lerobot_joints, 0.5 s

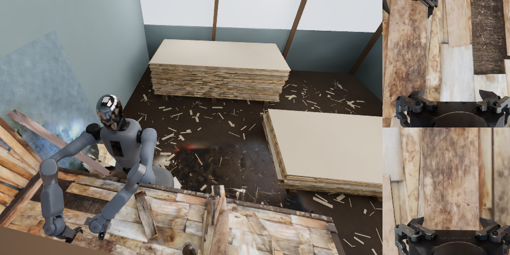R joints -150 -66 80 56 45 -22 -51, 597 -216 9, 1 4 -100, 99 -10 1, 103. L joints -42 -79 101 -66 -64 27 57, 512 -4 108, -18 -22 -96, -98 8 17, 103. Camera 855 617 1481, -71 -9 -70, -12 99 0
{"right_j1.pos": -149.9, "right_j2.pos": -66.2, "right_j3.pos": 79.6, "right_j4.pos": 55.7, "right_j5.pos": 45.5, "right_j6.pos": -22.2, "right_j7.pos": -50.7, "right_grip.pos": 100, "left_j1.pos": -42.4, "left_j2.pos": -78.6, "left_j3.pos": 101.0, "left_j4.pos": -66.0, "left_j5.pos": -63.9, "left_j6.pos": 26.8, "left_j7.pos": 57.4, "left_grip.pos": 100}

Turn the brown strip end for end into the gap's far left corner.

{"right_j1.pos": -149.9, "right_j2.pos": -66.2, "right_j3.pos": 79.6, "right_j4.pos": 55.8, "right_j5.pos": 45.6, "right_j6.pos": -22.3, "right_j7.pos": -50.7, "right_grip.pos": 99, "left_j1.pos": -42.4, "left_j2.pos": -78.6, "left_j3.pos": 101.0, "left_j4.pos": -66.0, "left_j5.pos": -63.9, "left_j6.pos": 26.8, "left_j7.pos": 57.4, "left_grip.pos": 100}
